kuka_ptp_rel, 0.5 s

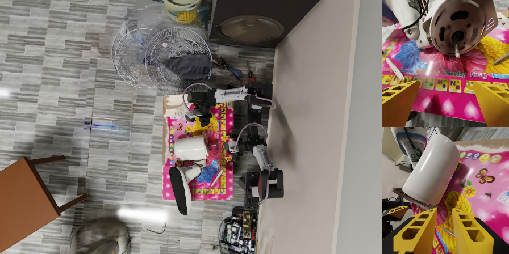R joints -2 95 49 -28 -50 -24, 312 -120 84, 20 77 -61, 57 -60 -57, 25. L joints -84 102 48 -42 -52 -91, 159 5 50, 78 15 -61, 12 -99 -9, 93. Camera 357 -47 1529, 0 -4 -100, -100 -4 0

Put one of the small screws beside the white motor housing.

R: PTP_REL {A1 2.54, A2 -1.21, A3 0.87, A4 1.05, A5 8.00, A6 13.59}
R: GRIP(26.2)
L: PTP_REL {A1 5.85, A2 -17.37, A3 -2.17, A4 -6.62, A5 4.25, A6 11.12}
L: GRIP(93.7)
